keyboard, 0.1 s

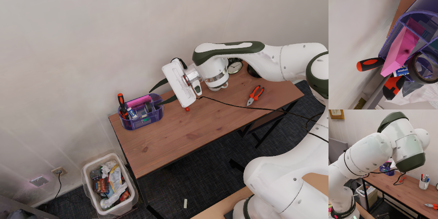R -38 838 588, -87 38 -31, 49 57 -66, 58. Camera 1031, 0 85 53, 100 0 0

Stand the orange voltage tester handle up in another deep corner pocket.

> d9 f3 w2 i4 q2 l2 x1
